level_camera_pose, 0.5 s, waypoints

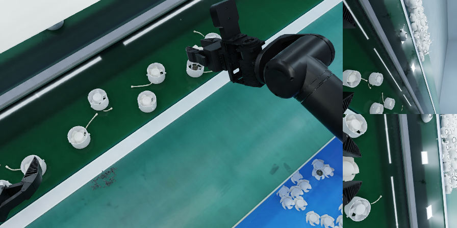R 69 672 532, -44 63 64, 85 4 53, 38. L -318 617 220, 14 36 92, 99 -2 -15, 94. Camera 768, 0 89 45, 100 0 0
R517668383456563564585504553038 L421654305514536592599498485094

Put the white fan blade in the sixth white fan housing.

R517670384458564565584500554031 L419654304511538592599500488094
